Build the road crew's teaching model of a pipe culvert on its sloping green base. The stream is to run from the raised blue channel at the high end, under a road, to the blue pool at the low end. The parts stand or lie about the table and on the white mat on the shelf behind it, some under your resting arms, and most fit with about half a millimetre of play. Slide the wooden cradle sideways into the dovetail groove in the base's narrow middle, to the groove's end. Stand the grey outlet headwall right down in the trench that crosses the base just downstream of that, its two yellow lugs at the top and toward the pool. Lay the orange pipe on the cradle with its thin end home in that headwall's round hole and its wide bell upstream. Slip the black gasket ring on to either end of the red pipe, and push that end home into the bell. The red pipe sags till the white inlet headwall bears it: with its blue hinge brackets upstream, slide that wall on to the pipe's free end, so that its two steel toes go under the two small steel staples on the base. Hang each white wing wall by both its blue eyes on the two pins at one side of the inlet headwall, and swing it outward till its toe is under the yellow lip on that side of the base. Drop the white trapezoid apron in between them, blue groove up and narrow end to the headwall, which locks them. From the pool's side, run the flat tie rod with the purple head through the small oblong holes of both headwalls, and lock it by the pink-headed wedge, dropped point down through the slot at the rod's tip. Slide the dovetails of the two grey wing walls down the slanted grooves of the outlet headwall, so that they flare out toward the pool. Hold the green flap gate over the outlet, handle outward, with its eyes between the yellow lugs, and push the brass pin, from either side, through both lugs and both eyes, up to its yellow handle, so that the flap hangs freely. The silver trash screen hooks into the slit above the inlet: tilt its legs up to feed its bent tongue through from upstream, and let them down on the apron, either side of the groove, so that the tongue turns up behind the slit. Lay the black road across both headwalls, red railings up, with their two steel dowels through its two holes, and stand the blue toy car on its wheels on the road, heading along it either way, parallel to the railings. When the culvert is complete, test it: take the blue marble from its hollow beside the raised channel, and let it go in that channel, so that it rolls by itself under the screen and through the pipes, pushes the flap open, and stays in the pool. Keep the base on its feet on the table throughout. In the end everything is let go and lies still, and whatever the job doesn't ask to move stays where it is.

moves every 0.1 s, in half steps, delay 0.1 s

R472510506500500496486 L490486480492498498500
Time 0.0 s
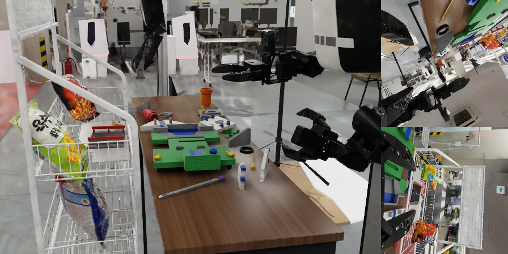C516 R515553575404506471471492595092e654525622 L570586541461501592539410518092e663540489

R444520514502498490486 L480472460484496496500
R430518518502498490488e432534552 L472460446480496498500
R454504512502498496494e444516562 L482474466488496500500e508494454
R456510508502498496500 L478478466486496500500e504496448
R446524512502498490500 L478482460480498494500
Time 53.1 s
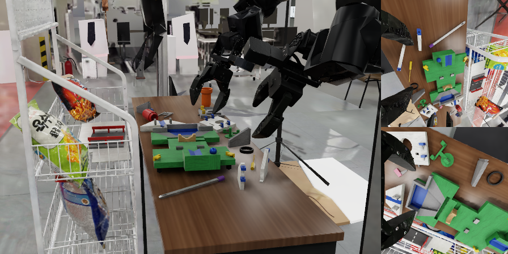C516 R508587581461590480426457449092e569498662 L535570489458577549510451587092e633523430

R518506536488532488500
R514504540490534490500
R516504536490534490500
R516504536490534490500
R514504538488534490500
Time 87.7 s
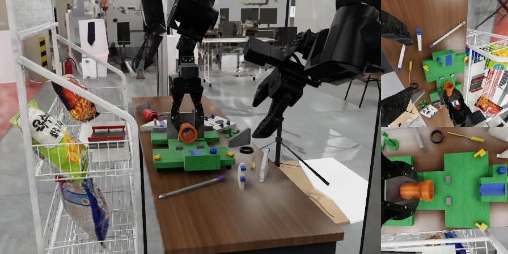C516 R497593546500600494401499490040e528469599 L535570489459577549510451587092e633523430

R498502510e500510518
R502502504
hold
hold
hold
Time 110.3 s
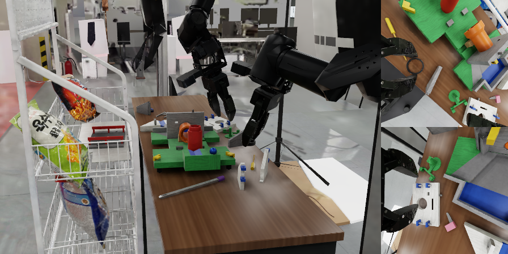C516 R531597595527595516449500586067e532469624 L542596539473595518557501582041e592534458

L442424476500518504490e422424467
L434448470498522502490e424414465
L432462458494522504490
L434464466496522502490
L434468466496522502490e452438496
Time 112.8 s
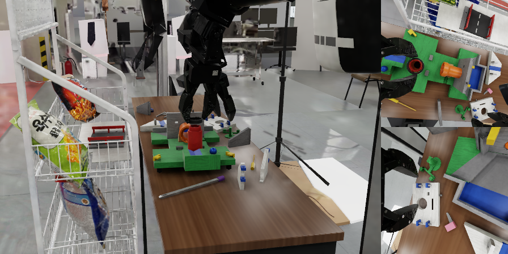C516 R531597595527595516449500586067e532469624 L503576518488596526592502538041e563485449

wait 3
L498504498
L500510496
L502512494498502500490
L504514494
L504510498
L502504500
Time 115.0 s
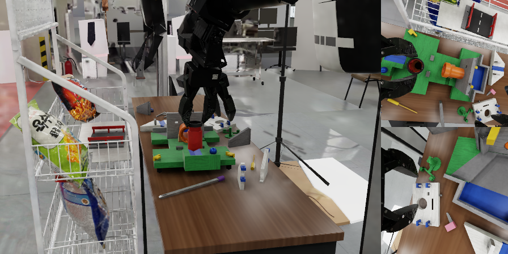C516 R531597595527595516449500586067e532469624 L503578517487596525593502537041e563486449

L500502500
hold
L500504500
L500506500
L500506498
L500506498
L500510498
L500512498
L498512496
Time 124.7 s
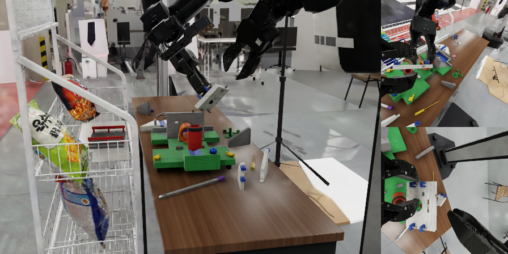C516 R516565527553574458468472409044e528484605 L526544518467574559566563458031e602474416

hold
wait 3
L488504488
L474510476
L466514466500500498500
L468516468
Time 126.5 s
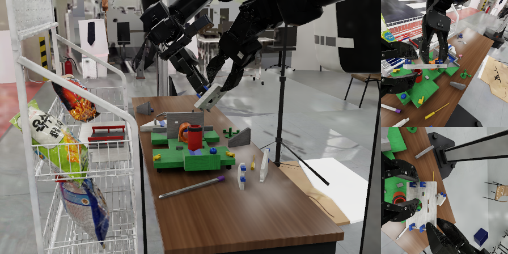C516 R516565527553574458468471410044e528484605 L515551512468574559566562458031e597476418

L498512510
L500510506500500500470
L500506502500500498470
L500502502500500498479
L500500502500500500489e502510500
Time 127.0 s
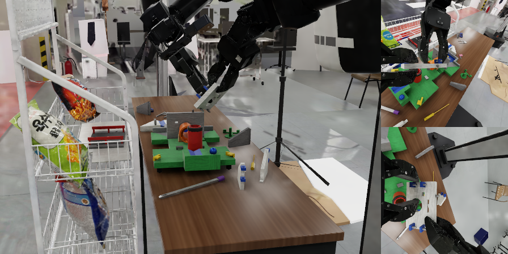C516 R516565527553574458468471410044e528484605 L515553513468574559566562458012e596477419

L502500502500500500489e502510500
L502500504502500500489
hold
hold
hold
hold
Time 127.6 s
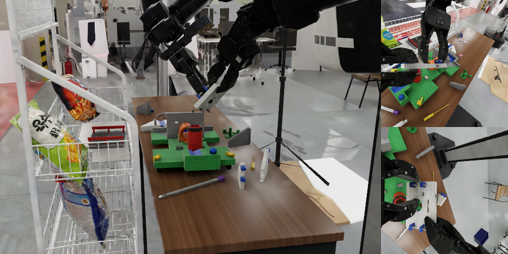C516 R516565527553574458468472410044e528484605 L515553513468574559566562458012e596478419

hold
hold
R500498498498500500516
R500500498498500500516
R500500498500500500514
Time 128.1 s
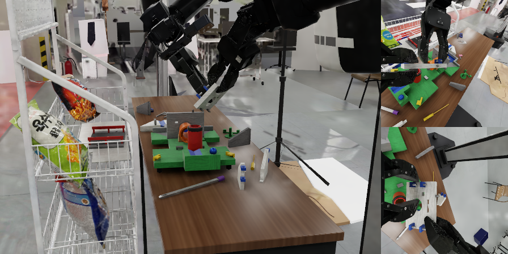C516 R516565527553573458468471410049e528484605 L515553513468574560566562458012e596478419

R500504504502500500506
R500504506
R500504504
R500504504
R500502504
R484480516
R468458528
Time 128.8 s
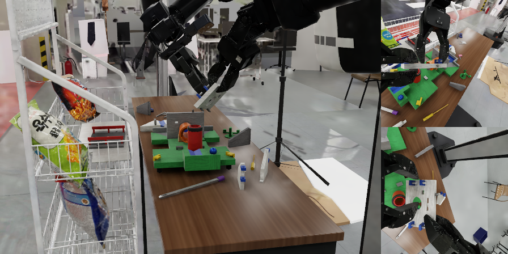C516 R516564527554573458468471410058e528483605 L515553513468574560566562458012e596478419

R466460520
R476472508500510504506
R482478504500520504506
R488488502502528506505 L500498478496486496490
R498506496504532506500 L502498456494470492490
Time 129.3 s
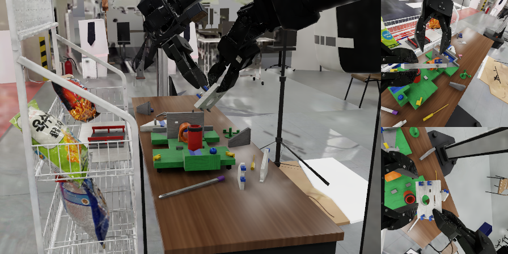C516 R508557531547575453459471414063e529477612 L515553512468574558568561459012e597478419

R508514492504534506500 L506492448494466492490
R506514492502534508500 L506492452494466492490
R508512494502534506500 L504490452494466490490
R508512494504534506500 L504490454494468490490
R506514492504534506500 L500492460496466492490
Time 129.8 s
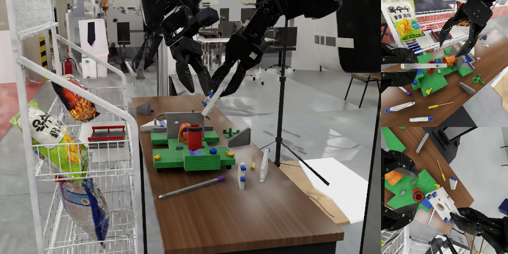C516 R507562529521579443433469433064e533465625 L516553498459582540584551481012e603476416

R506514492502534506500 L500496470500466492490
R506516494502536506500 L498500486506466494490
R506514494504536506500 L494502494510466494490e490518504
R508514490500534504500 L496508500512468492490e488524506
R506514490496534500500 L494508502514468492490
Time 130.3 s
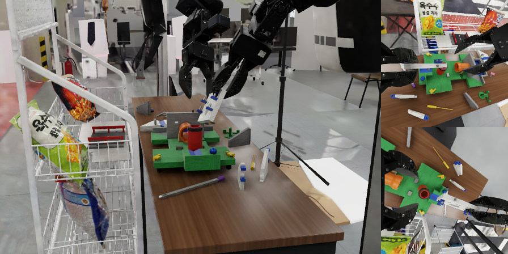C516 R506565527499581441418466455064e535461629 L516554493454583530589546509012e602477416

R504516492490534494500 L494508502514468492490
R502514490486532492500 L492508498512466494490
R502516492482528488500 L492508498512466494490
R502514490478526486500 L492508500514466492490
R498514492476526484500 L490508496514466492490
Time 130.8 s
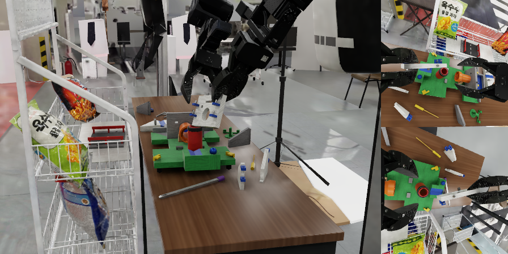C516 R506569525486574434407468484064e536467633 L515557493451583526584537540012e598482418

R496512492476526484500 L490508496512466492490
R496512492476526486500 L492510496512466492490
R496512492476526486500 L490510498514466494490
R498514492476526484500 L492510494514464492490
R496514494476526484500 L494512496512464492490
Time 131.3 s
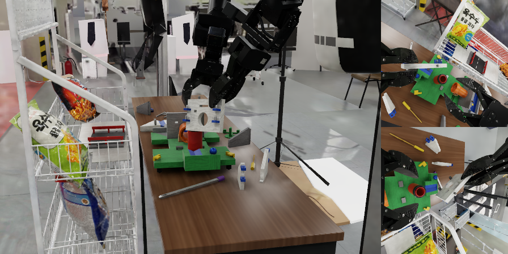C516 R505571522479561424403481512064e538478638 L514559492450584520569526567012e595488421

R496514494476526484500 L492510498512466494490e496532510
R494516494476526484500 L494512500512466494490e502534508
R496526494478522488500 L494510502512466498490
R496534498484518490500 L496510504508472502490
R498534498488514492500 L500510502506478502490
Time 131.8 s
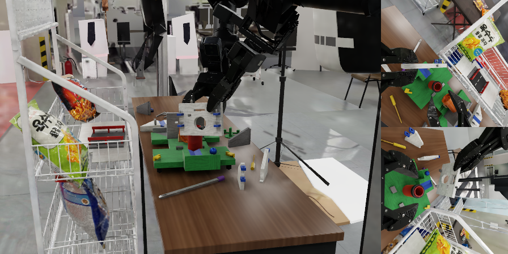C516 R505576521469548418406498534064e541490639 L512561492447584512546516587012e595494422

R496516498494508496500 L500510506508474502490
R498506500 L500510508508468504490
R496498498 L502514512508466506490
R496498498 L504516514508466506490
R498498498 L504516512508466504490
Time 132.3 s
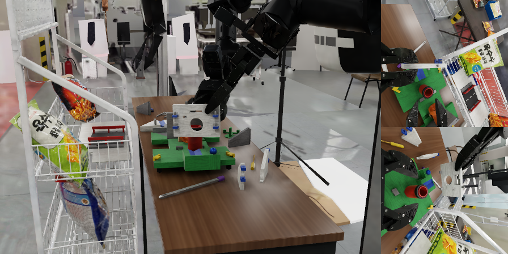C516 R505579520466546418408502539064e542494638 L510562493440580502519512597012e596501424

L504514512508466504490
L502514510508466506490
L502514512508466506490
L504512510504480502490
L506508508
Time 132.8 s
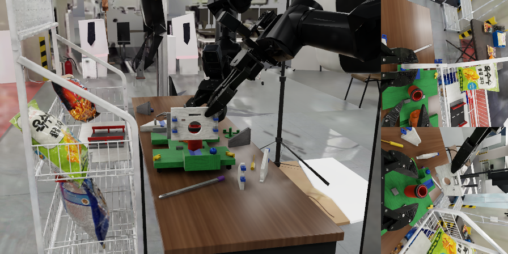C516 R504579520466546418408502539064e541494638 L510565495437577488489506599012e596510429

hold
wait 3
R496514492
R492526484
R492530486
R496520496
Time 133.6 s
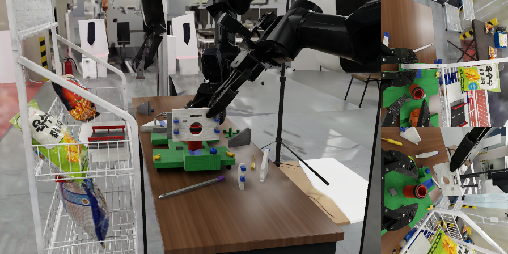C516 R503581518466545418408502539064e541496635 L510565496438577488488506599012e596512430

R496516496
R496516494
R498516492
R498516494
R498514494
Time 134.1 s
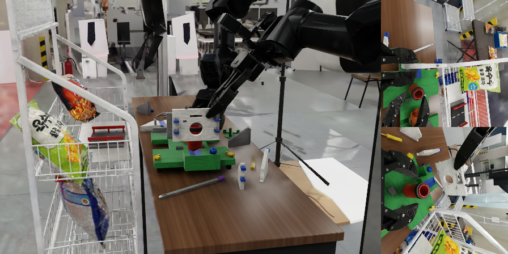C516 R502585516466546418408502539064e540499632 L510565496438577487488506599012e596512430

R496514494
R496514496
R500508498500500498460
R500504502500500498460
R500502502500500500464
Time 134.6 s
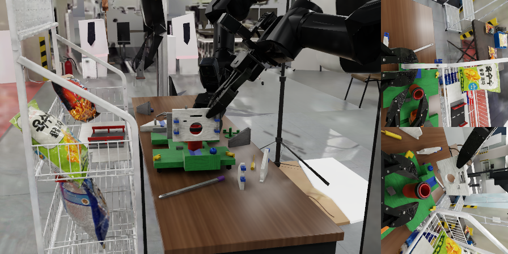C516 R502588515466546418408502539048e540501630 L510565496438577487488506599012e596512430

R500502502500500500482
R500502502500500500482
R500502502500500500482
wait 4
R500460500
R500420500
R498412496498510490490
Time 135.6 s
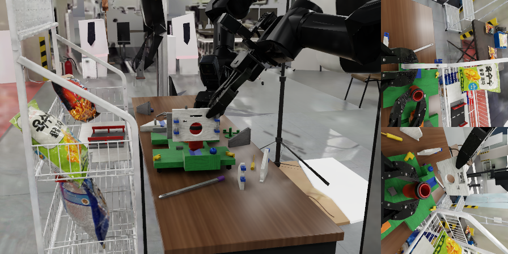C516 R502582516466547418408502540040e540498632 L510565496438577487488506599012e596512430

R500434496498520480490
R506464498498522474490
R502480498498524474490
R500492502500524474490
R502492500500524474490
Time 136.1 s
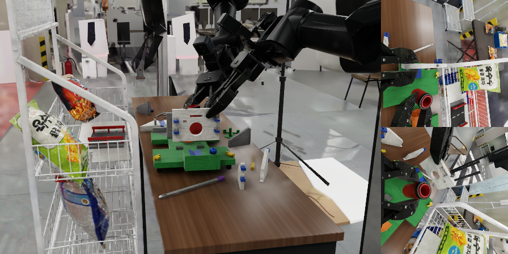C516 R501574517461554425420520556040e540491636 L510565496438577487488506599012e596512430

R500492500500526474490
R500492500500526474490
R502494500498524474490
R504494498498524474490
R502496498500524474490
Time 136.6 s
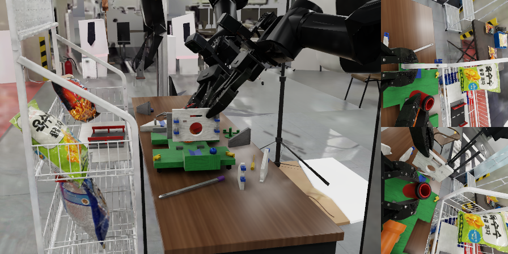C516 R500574518459564436443537573040e539491636 L510565496438577487488506599012e596512430

R502492496500524474490
R500492498500526474490
R502494498498524474490
R502496498498524474490
R500496500500526474490
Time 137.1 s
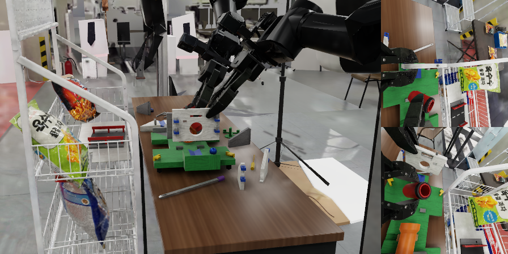C516 R500574519462575445472547584040e538491634 L510565496438577487488506599012e596512430

R500494498500526474490
R500494500498526474490
R498496502498526474490
R498496502498526474490
R496496500496526474490
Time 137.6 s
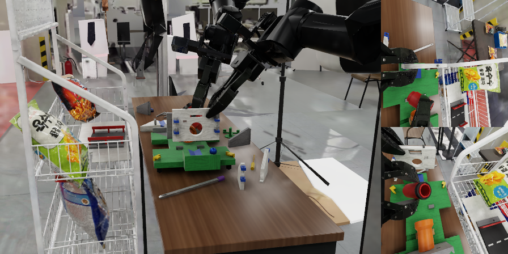C516 R501574521470583454505550587040e537492632 L510565496438577487488506599012e596512430

R496496500496526474490
R496496502494526476490
R498496500494528476490
R498498502494528476490
R498496500494526476490
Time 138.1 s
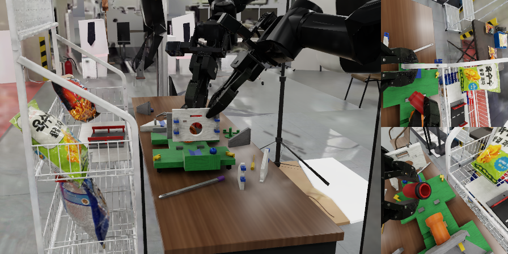C516 R500574522479588456537548579040e537495630 L510565496438577487488506599012e596512430

R498496502494526476490e514542498
R498496500494528476490e518550498
R500500498492530474490
R500496498492528474490
R498496502492528476490
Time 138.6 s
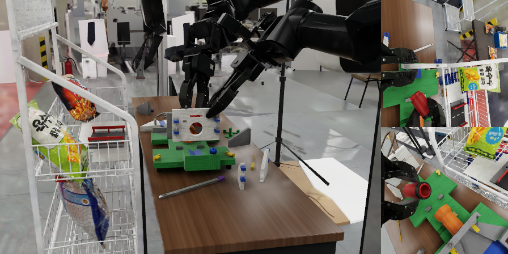C516 R500574522488589456566540564040e540503629 L510565496438577487488506599012e596512430

R498496502492528476490e518544490
R498498500494526474490e522554486
R500498498492528474490
R496496500492528474490
R498496502492528474490
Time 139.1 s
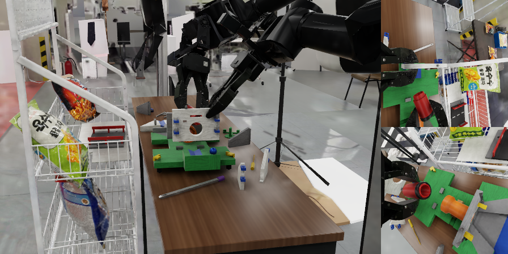C516 R499574524497588453587526543040e543511626 L510565496438577487488506599012e596512430

R498498500492528474490
R500498500492528474490
R500504500492528474490
R500510502494528474490
R500532500496518482490
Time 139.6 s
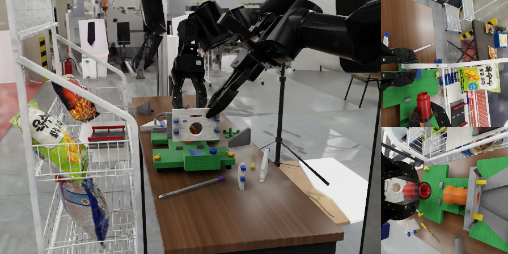C516 R498575525505585448599504516040e548521621 L510565496438577487488506599012e596512430

R500544498496508492490e528540480
R502548500e532542480
R506534498498502496490
R502524498
R500520498
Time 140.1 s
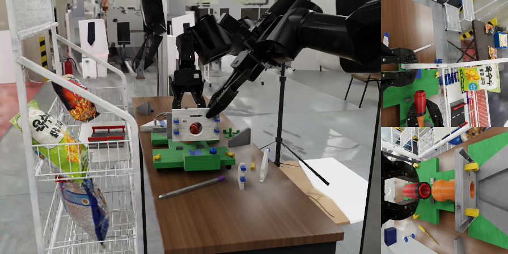C516 R499584525506584446599500512040e553528617 L510565496438577487488506599012e596512430

R502520496e522526480
R502516498e526530474
R506514494
R500514498
R498512498
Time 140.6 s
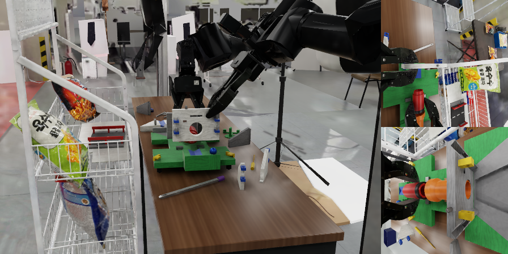C516 R499589525506584446599500512040e557532614 L510565496438577487488506599012e596512430

R500512498e512514486
R500504496e512512486
R504500494
hold
hold
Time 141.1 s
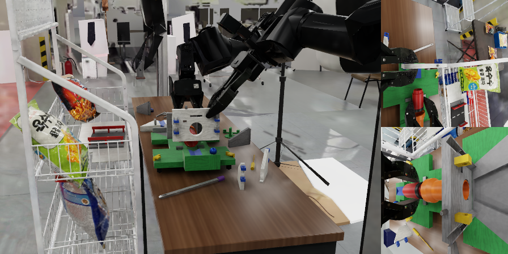C516 R499591525506584446599500512040e559534613 L510565496438577487488506599012e596512430

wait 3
R500500504
R500502508
R500506514
R500504514
R500502508
hold
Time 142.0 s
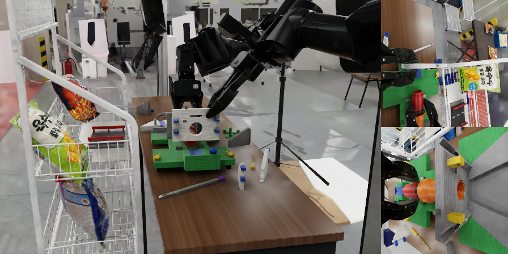C516 R498592527506584446599500512040e559534614 L510565496438577487488506599012e596512430

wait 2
R500500502
R500500504
R500500506
R500500504
R500500504
